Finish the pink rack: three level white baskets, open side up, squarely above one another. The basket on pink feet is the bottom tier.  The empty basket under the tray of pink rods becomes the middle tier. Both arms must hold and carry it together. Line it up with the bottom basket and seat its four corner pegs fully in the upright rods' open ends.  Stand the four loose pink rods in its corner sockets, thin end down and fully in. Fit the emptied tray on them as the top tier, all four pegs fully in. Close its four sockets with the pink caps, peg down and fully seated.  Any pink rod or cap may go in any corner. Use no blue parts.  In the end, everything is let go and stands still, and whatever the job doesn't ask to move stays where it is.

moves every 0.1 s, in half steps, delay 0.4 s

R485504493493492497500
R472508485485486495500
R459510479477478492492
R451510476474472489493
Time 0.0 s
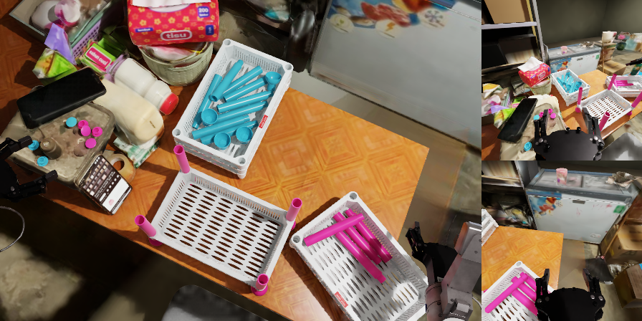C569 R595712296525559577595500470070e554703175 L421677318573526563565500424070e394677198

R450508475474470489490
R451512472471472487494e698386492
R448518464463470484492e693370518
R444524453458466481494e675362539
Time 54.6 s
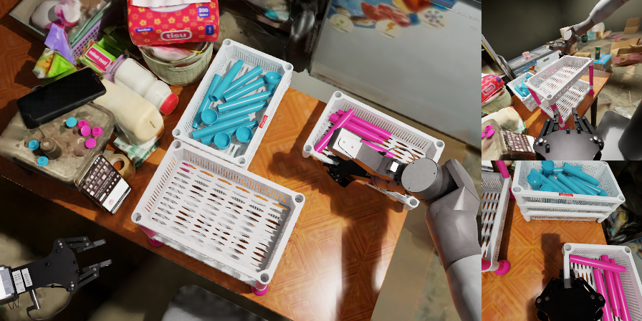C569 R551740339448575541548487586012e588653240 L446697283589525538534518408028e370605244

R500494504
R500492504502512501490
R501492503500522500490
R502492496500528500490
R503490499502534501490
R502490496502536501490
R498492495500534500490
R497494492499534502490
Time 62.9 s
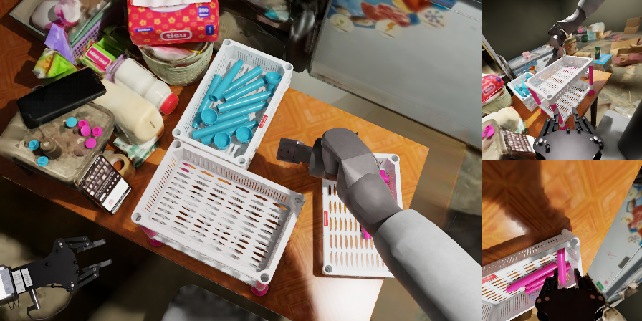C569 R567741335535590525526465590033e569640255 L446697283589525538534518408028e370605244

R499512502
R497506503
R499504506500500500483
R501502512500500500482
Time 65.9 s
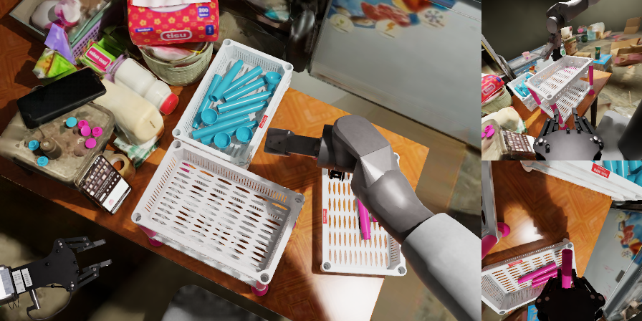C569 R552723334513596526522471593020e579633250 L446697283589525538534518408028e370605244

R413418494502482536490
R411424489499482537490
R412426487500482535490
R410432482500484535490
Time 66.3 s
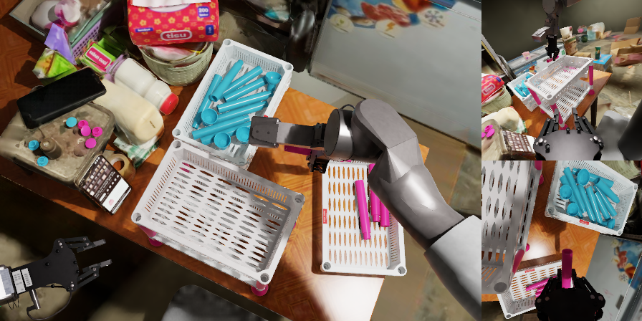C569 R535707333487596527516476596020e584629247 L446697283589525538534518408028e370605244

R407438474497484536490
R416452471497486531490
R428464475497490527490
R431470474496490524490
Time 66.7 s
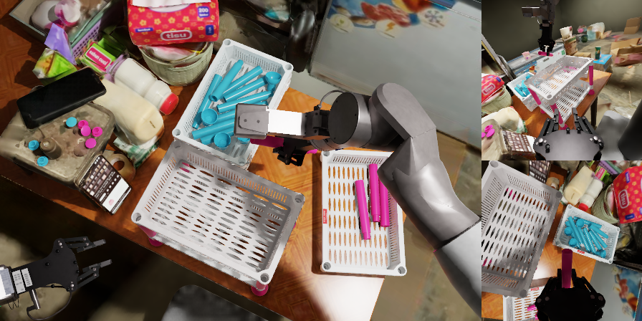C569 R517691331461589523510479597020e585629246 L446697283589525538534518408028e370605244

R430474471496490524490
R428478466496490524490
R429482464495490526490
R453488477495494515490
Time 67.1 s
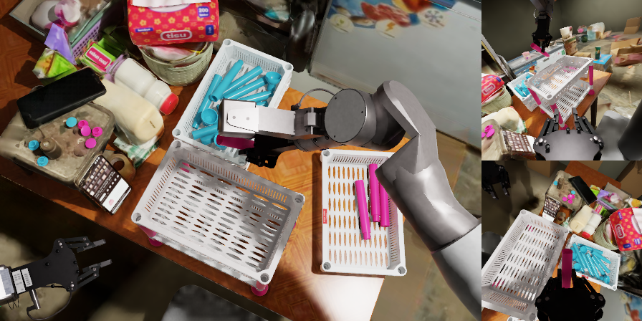C569 R502682326441579517506483598020e585632246 L446697283589525538534518408028e370605244

R454492475495496515490
R440488467496494520490
R429490457494492524490
R453494473495494515490
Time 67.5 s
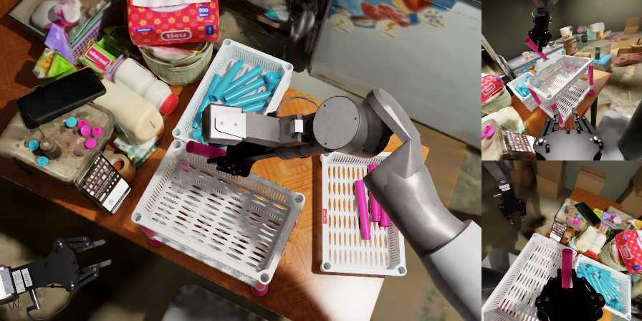C569 R490678320428569511502487599020e584637247 L446697283589525538534518408028e370605244

R454494471495494515490
R443490466493494521490
R430492456491492525490e480554500
R452496470495496515490e485540500
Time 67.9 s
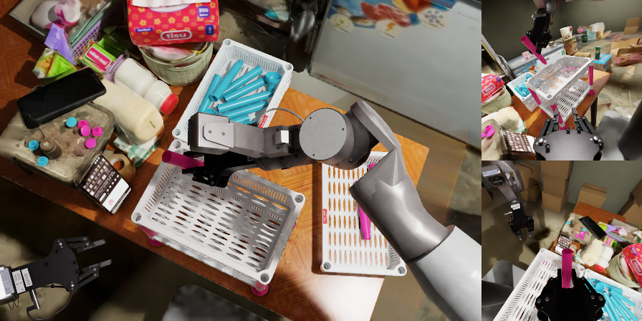C569 R480676314420560506501490600020e583642247 L446697283589525538534518408028e370605244

R452494470495496515490
R445490467494494519490
R438492462493492521490
R452494470495496515490
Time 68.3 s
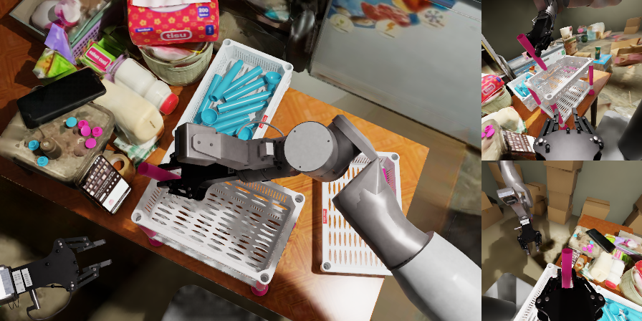C569 R470675308413549501498494600020e581649247 L446697283589525538534518408028e370605244

R465504476497496512490
R471512481498496510490
R474516484496498509490
R480516487495498506490
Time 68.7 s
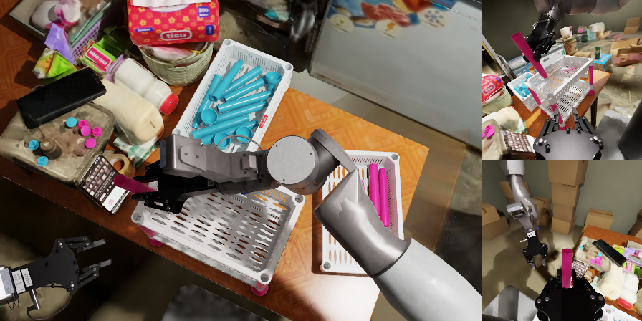C569 R460674303408538497496497600020e578655247 L446697283589525538534518408028e370605244

R483512488
R484510491498498504490
R484510491
R487512490498498504490
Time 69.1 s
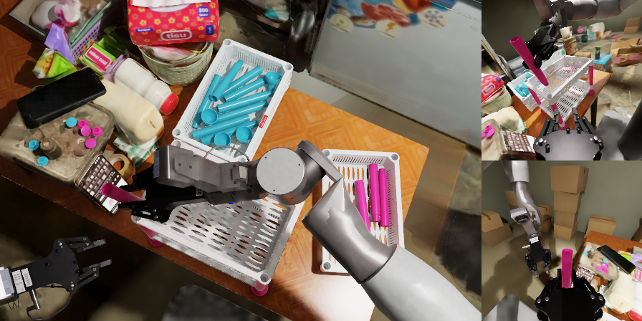C569 R455675300405532495494499600020e575660246 L446697283589525538534518408028e370605244

R487510490
R490508493498498504490
R493504497
R496502498
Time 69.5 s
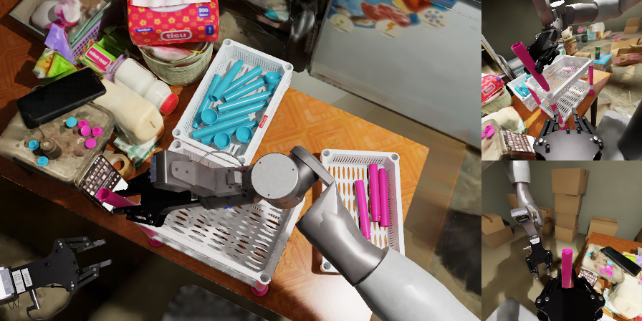C569 R453677298405529494493500600020e574662246 L446697283589525538534518408028e370605244

R495500496
R495500496
R495500496
R495500496
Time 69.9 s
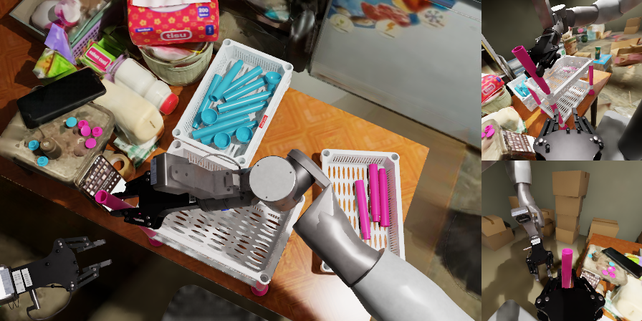C569 R452678298404528493493500600020e573663246 L446697283589525538534518408028e370605244

R495500496
R495500496
R497500497
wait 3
R502510501
R503516503
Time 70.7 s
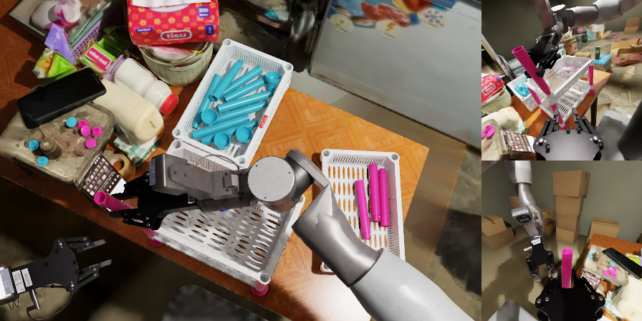C569 R452678297404528493493500600020e573663246 L446697283589525538534518408028e370605244

R503516503
R501512503
R500510500
R500510500
R500508500
R497506501
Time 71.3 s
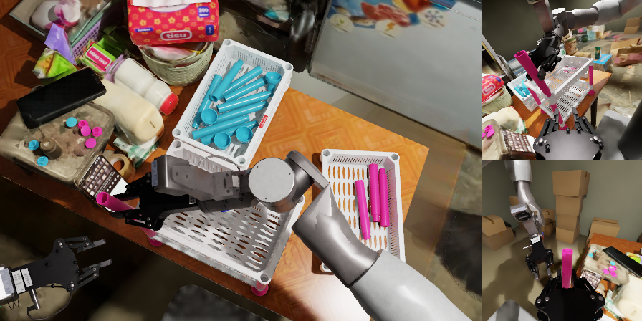C569 R452680298404527493493500600020e573664246 L446697283589525538534518408028e370605244

R493504501
R496504500
R499504502
R502508501
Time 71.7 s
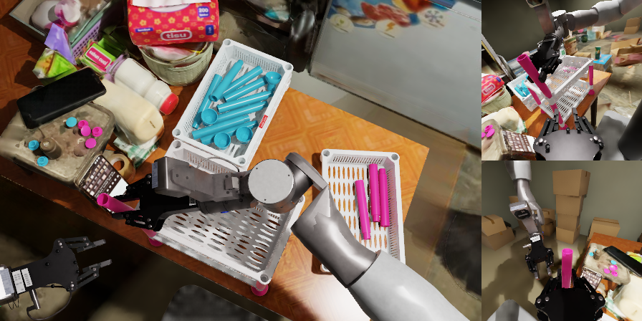C569 R452682298404527493492501600020e573665246 L446697283589525538534518408028e370605244

R504508502
R504506502
R504504502
hold
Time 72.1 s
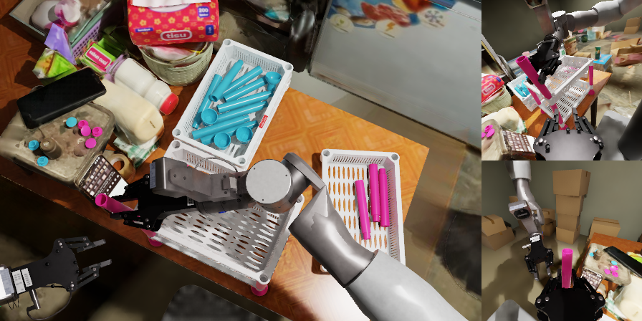C569 R451682298404527493492500600020e572665246 L446697283589525538534518408028e370605244

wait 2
R506504501499502506490
R511506500498502514490
R510506502498500510490
R510504502499500513490
R510502502499500517490
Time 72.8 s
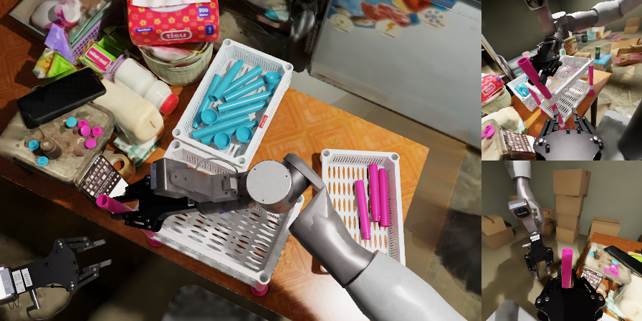C569 R451683298404527493492500600020e572666245 L446697283589525538534518408028e370605244

R512506503496502518490
R511504505497502516490
R507504503499502508514
R503502503499502502511
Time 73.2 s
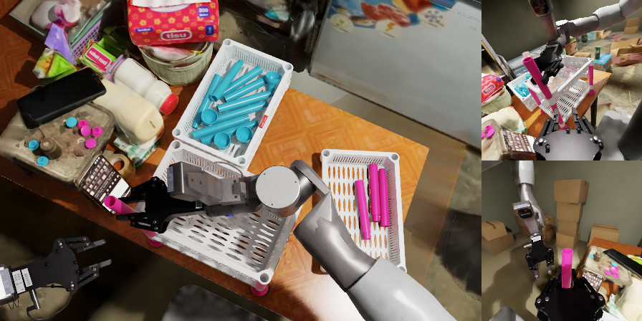C569 R453684297402518492492500600020e572669243 L446697283589525538534518408028e370605244

R501502503500500500509
hold
hold
R498496499
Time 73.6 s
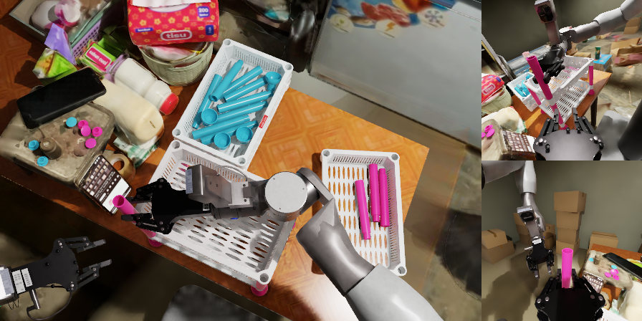C569 R455684298401509493493500600025e572673241 L446697283589525538534518408028e370605244

R498496499
hold
hold
hold
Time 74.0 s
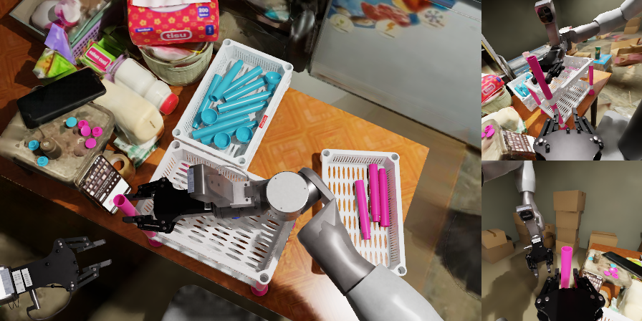C569 R455685298401509493493500600029e572673240 L446697283589525538534518408028e370605244

hold
R517492501
R534486502
R559490515494508493500
R572496525489514486500
R556498523492512488500
R554502526491514485500
R560506531485518480500
R551504527489514484500
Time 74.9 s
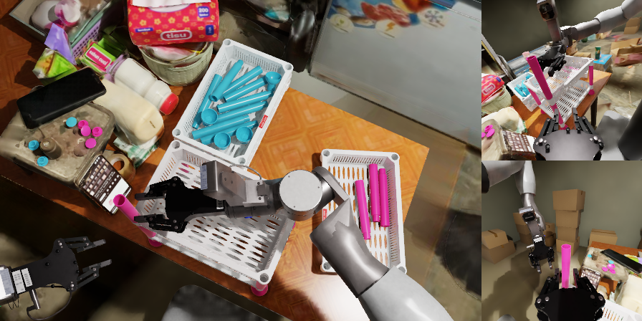C569 R462684299401512494495504600029e577671239 L446697283589525538534518408028e370605244

R550502526489514484500
R557508530485518480500
R550504526489514484500e520488489
R550502525489514484500e515490491
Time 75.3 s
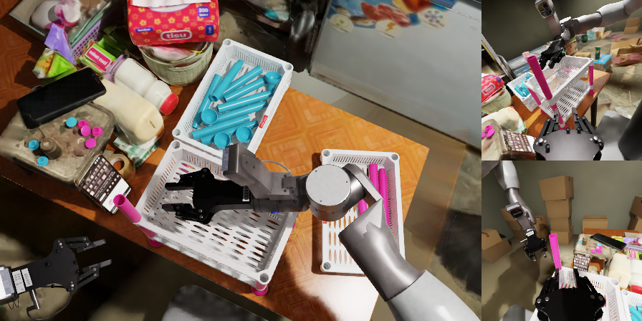C569 R473685304403523503506512599029e584667236 L446697283589525538534518408028e370605244

R559508529485518480500
R548504526489516484500
R550500526490516483500
R559506529486518478500
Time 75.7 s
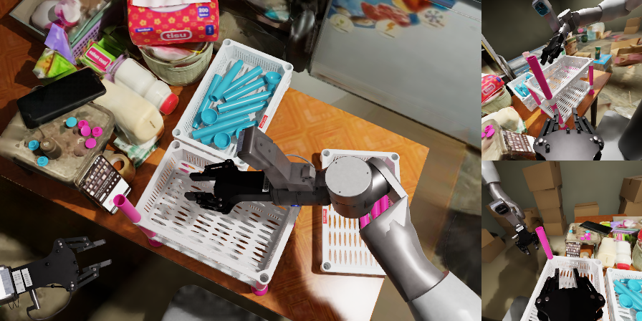C569 R482686309407535509517520597029e588663235 L446697283589525538534518408028e370605244

R550502526491514485500
R549502528489514484500
R562510532483518479500
R549504528489514484500
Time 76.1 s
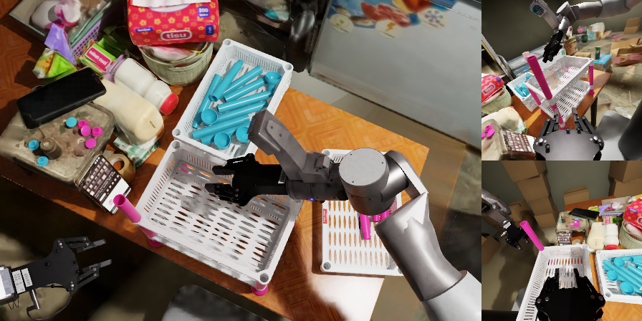C569 R492688313414548515531526591029e591660234 L446697283589525538534518408028e370605244

R547506523489516484500
R557514523486520478500
R545508522489514484500
R546508520489514484500
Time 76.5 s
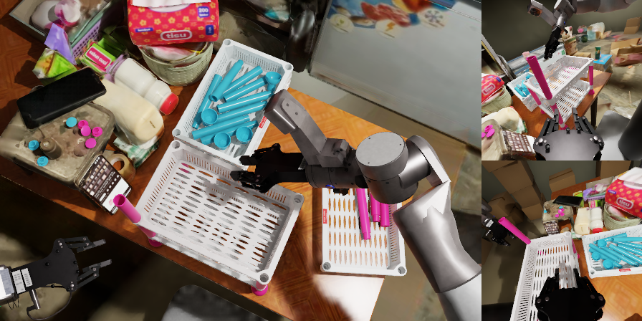C569 R503689319422560519544530585029e592654236 L446697283589525538534518408028e370605244

R559518520484518477500
R545512516490514483500
R542514514492514483500
R558524513486520478500
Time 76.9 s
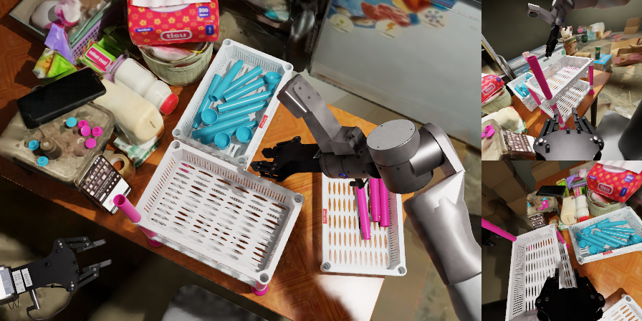C569 R512692323432570521556531577029e593651237 L446697283589525538534518408028e370605244

R542516510491514485500
R541518507491514485500e501472507
R556530507487520479500e498464510
R550522507491516481500
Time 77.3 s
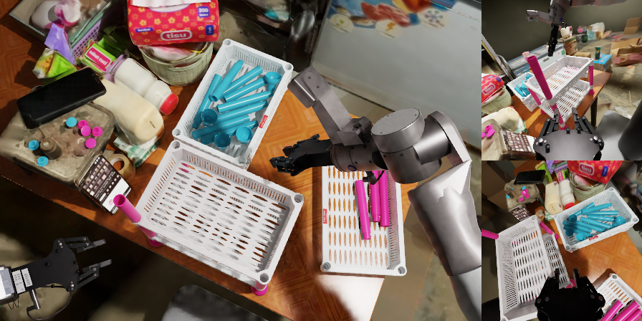C569 R522695325445581522569529567029e592647239 L446697283589525538534518408028e370605244

R543522502490514483500
R551534499488520477500
R548526501491516481500
R547526497493514482500
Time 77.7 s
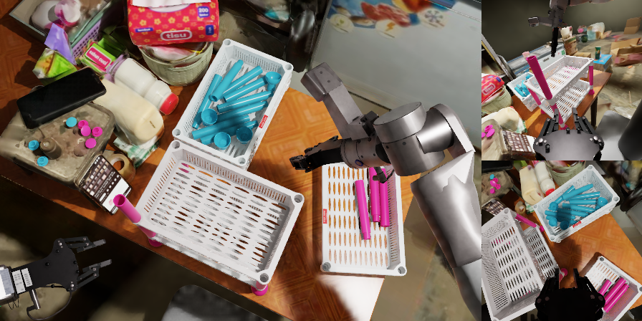C569 R532700327458588521579525556029e591643240 L446697283589525538534518408028e370605244

R555536494490520478500e492466508
R547532493491514481500
R547532493494514480500
R551540488492520479500
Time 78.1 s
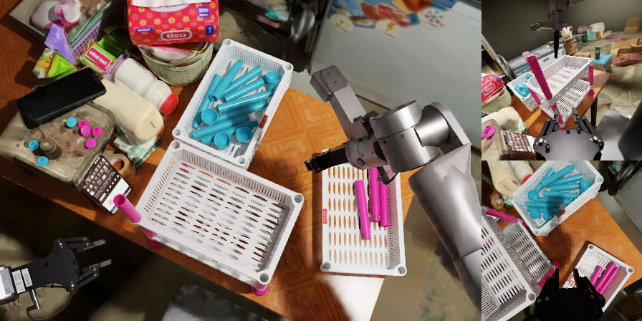C569 R539706327471594519587518545029e590637242 L446697283589525538534518408028e370605244

R541538486492516483500e490486509
R541540486491514481500e485482513
R554542487491518476500
R544536489493516482500
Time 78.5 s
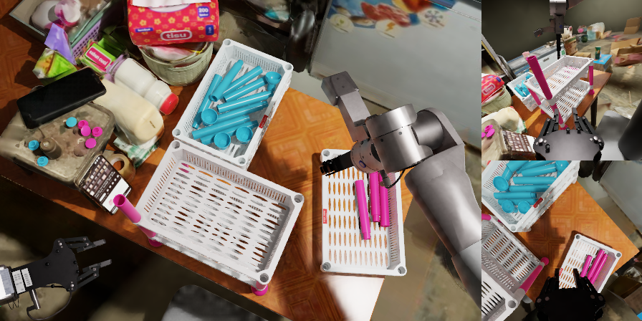C569 R549712325486598517594508533029e589633243 L446697283589525538534518408028e370605244

R542538488493516482500
R546542485491518481500e471486520
R541540486492516483500e471486520
R538530493497510483500
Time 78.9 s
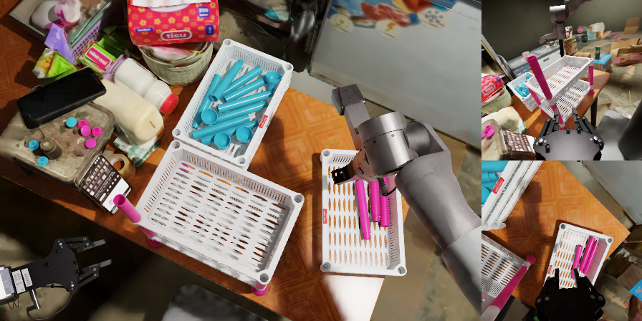C569 R558720322501599511598497521029e586631246 L446697283589525538534518408028e370605244

R526528496496506489500
R514530493496506494500
R511526494498506495500
R511520496498504495500
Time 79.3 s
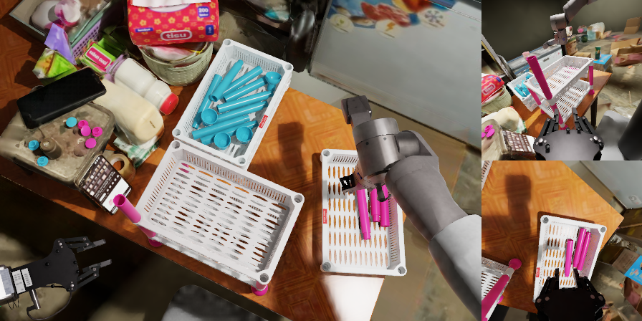C569 R565728320513599506599487511029e582631248 L446697283589525538534518408028e370605244

R511516496
R508516497497502497500
R509516495
R509516495497504497500
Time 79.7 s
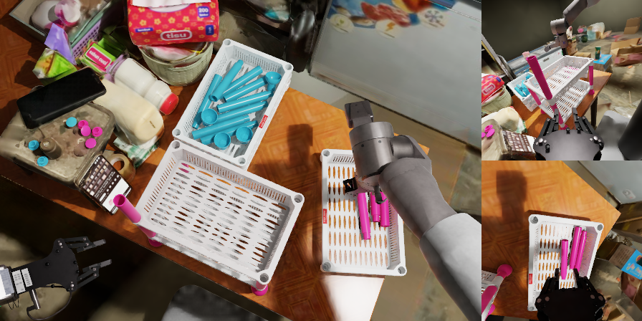C569 R568733319518598503598482507029e580633250 L446697283589525538534518408028e370605244

R508512497
R504506500
hold
hold
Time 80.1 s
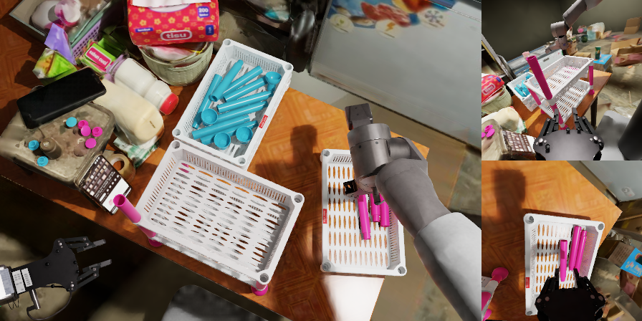C569 R569736319519598502598480506029e579635251 L446697283589525538534518408028e370605244

hold
hold
hold
R503522499501498503500
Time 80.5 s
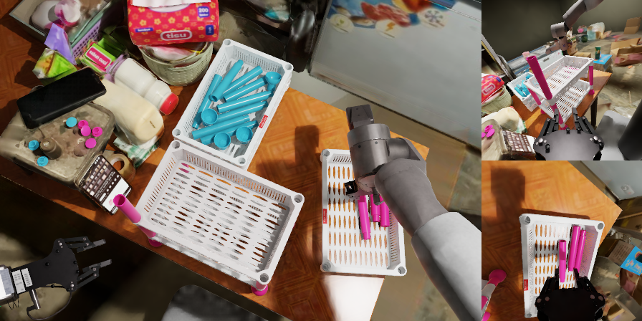C569 R570737319520598501598480505029e578636251 L446697283589525538534518408028e370605244

R503544497499498506500
R502554495498500510500
R506554496500500509500
R501546498501500513500
R499542497498500519500
R507528499498502510500
R505522498
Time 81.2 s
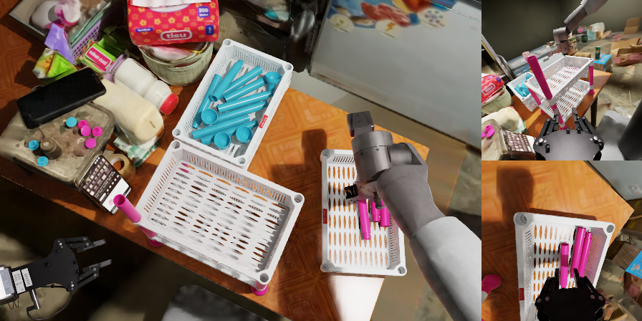C569 R571744319516599501599484506029e578640251 L446697283589525538534518408028e370605244

R498514499
R500508500
R506502501500500500486e496490505
R509502500500500500486e498488504
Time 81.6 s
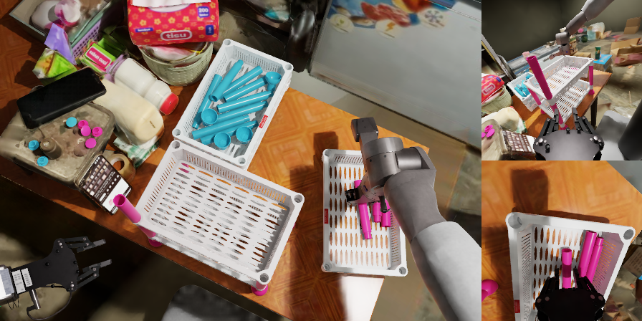C569 R571751319507600501600493506029e577645250 L446697283589525538534518408028e370605244

R513500499501500498475
R508498501501500498481
R504500500501500498482
R504500500501500498482
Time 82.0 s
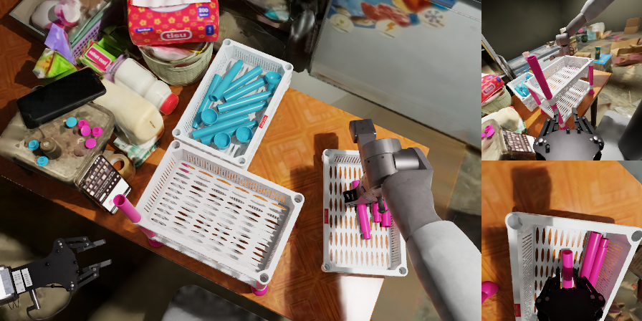C569 R570753318506600500600494506023e576646251 L446697283589525538534518408028e370605244

R504500502500500500482
R504470502
R504438500
R502418505
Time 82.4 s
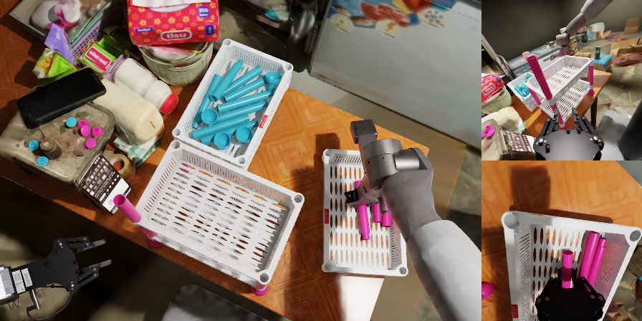C569 R571753318507600500600493507019e576645251 L446697283589525538534518408028e370605244

R504416506
R502448505
R504480506
hold
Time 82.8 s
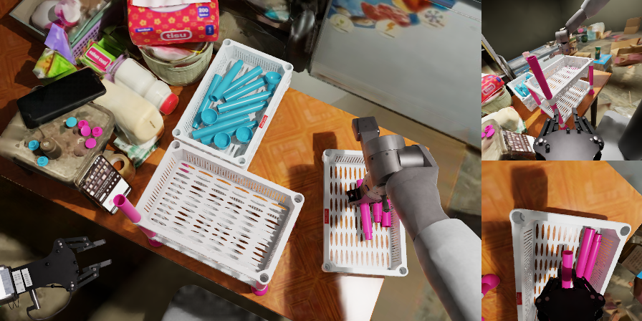C569 R571746318507600499599493507019e578641251 L446697283589525538534518408028e370605244

hold
hold
hold
R481484513507494503490
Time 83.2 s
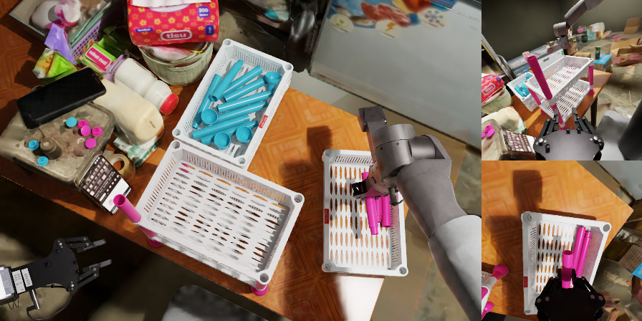C569 R572738318507600500599493507019e581635249 L446697283589525538534518408028e370605244

R462470527514486508490
R439452543523480512490
R432444550527476514490
R424442552527474514490
R426442553527476514490e499468497
R425442550526476516490e499472497
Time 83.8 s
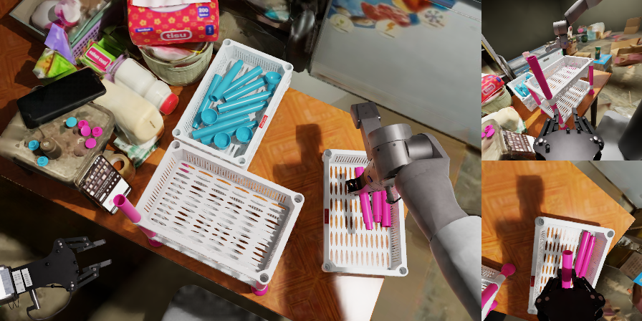C569 R566735322503600507599496513019e582633249 L446697283589525538534518408028e370605244

R429442545525474513490
R422444537524474515490
R421442535525474518490
R422444527522474519490
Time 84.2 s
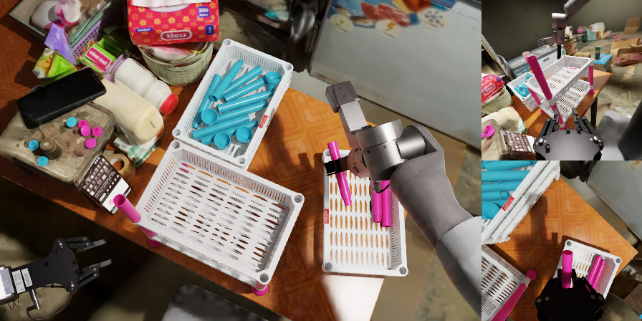C569 R551724332490596525596502530019e583628247 L446697283589525538534518408028e370605244

R427446522522476519490e512508492
R423448516522476519490e514514493
R420450508521474522490
R420452502519474522490
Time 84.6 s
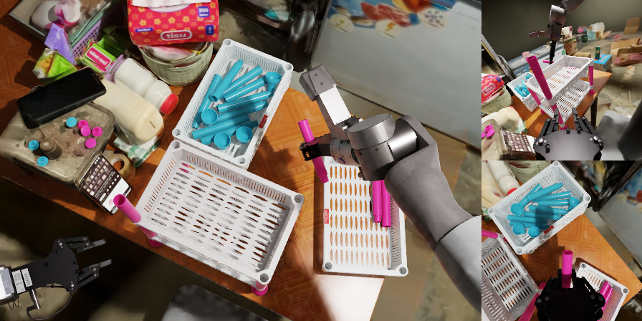C569 R536713340473589538588506548019e584625247 L446697283589525538534518408028e370605244

R426452500519476522490
R428456494517476521490
R432462491515478520490
R450472493511484514490
